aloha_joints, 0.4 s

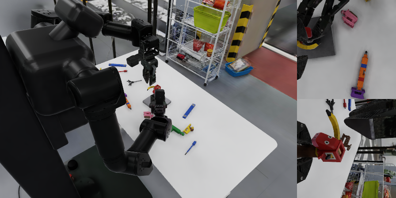R joints -2 -22 30 -93 -13 3 23, 459 19 63, 59 77 -26, 79 -61 -1, 22. L joints -74 31 -81 -92 -20 -31 -88, 424 56 151, 1 0 -100, 1 100 0, 26. Camera -163 -689 924, 45 57 -69, 79 -61 1
[-1.290, 0.535, -1.408, -1.606, -0.342, -0.536, -1.537, 0.28, -0.042, -0.391, 0.526, -1.630, -0.221, 0.053, 0.399, 0.23]

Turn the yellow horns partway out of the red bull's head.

[-1.268, 0.529, -1.431, -1.588, -0.429, -0.579, -1.466, 0.28, -0.041, -0.393, 0.525, -1.636, -0.219, 0.062, 0.392, 0.00]
